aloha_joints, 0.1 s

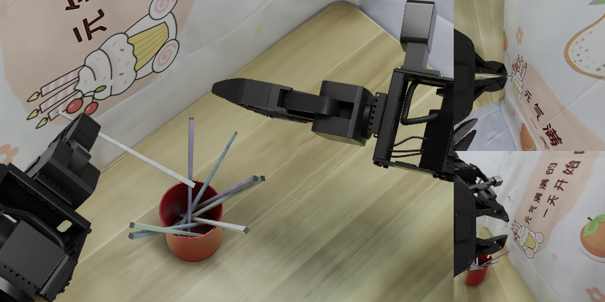R joints 18 -29 21 -146 -79 -1 -40, 429 -89 322, 91 32 -25, -6 -50 -86, 43. L joints -33 30 -18 -101 104 58 36, 551 39 283, 55 -65 -53, -31 -74 59, 3. Camera 166 218 949, 30 -35 -89, -76 -65 0
[-0.581, 0.518, -0.312, -1.768, 1.808, 1.014, 0.629, 0.03, 0.315, -0.507, 0.359, -2.552, -1.386, -0.019, -0.695, 0.46]

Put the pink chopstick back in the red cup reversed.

[-0.410, 0.528, -0.200, -1.862, 1.824, 0.902, 0.574, 0.00, 0.342, -0.441, 0.349, -2.530, -1.423, -0.074, -0.662, 0.47]
